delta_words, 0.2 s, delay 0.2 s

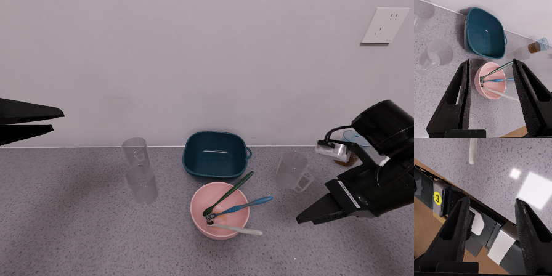R 185 307 158, -59 81 2, 79 57 24, 43. L -233 152 219, 45 44 78, 76 -64 -8, 44. Camera 495, 0 64 77, 100 0 0

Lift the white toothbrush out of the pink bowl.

R left 31 down 16 away 15 tipnear 9 ccw 2 tipleft 1 close 1 L up 5 away 40 tipnear 5 tipright 5 close 1
